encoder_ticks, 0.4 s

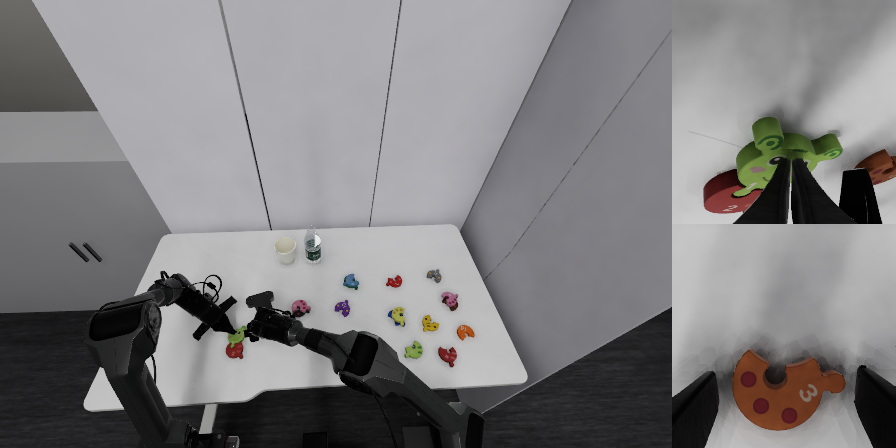R joints 63 143 -118 -20 57 53, 313 152 19, 39 12 -91, 29 -96 0, 75. L joints 13 117 -65 -31 65 -9, 303 270 27, -19 -51 -84, 67 -69 27, 0. Camera -81 -15 880, 69 -4 -72, -5 -100 1
2765,3676,706,1826,2699,2656,75,2197,3380,1312,1698,2785,1945,0

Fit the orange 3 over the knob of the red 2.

2760,3684,701,1826,2695,2657,66,2194,3385,1314,1703,2778,1944,0
